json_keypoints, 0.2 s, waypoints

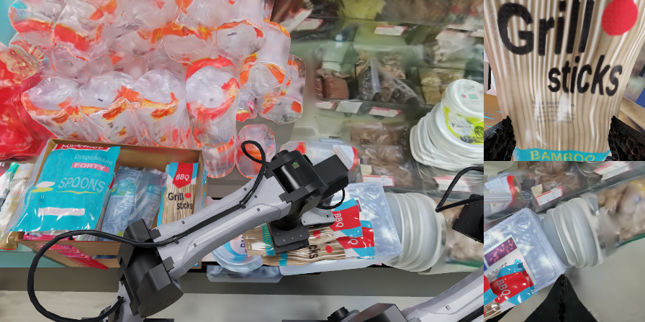R 198 -436 1013, 49 -10 -87, -41 -90 -12, 0. L 200 -109 906, -1 -2 -100, -97 -26 2, 71. Camera -8 -20 1587, 48 -1 -88, 1 -100 1
{"right": {"points": [139.5, -423.3, 1117.2, 201.9, -426.6, 1014.2, 193.7, -444.7, 1011.8]}, "left": {"points": [201.5, -106.4, 1025.6, 155.9, -120.5, 906.5, 243.9, -96.9, 904.8]}}

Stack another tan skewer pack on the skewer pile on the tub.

{"right": {"points": [139.0, -423.5, 1116.4, 201.3, -426.0, 1013.4, 193.2, -444.1, 1010.9]}, "left": {"points": [198.2, -131.1, 1017.1, 156.5, -143.1, 898.2, 236.5, -132.5, 896.5]}}
